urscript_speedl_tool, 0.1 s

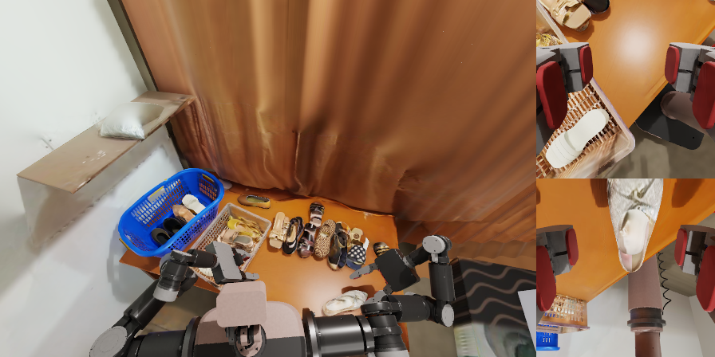R 394 1143 314, -55 82 -16, 27 0 -96, 106. L -110 979 366, 38 89 25, 39 9 -92, 80. Camera 1268, -3 74 67, 100 4 0

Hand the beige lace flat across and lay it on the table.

speedl(in_tool([-0.001, 0.001, -0.020, 0.00, 0.00, 0.00]), a=5) # right
rq_move(1) # right
speedl(in_tool([0.000, 0.000, 0.000, 0.00, 0.00, 0.00]), a=5) # left
rq_move(59) # left
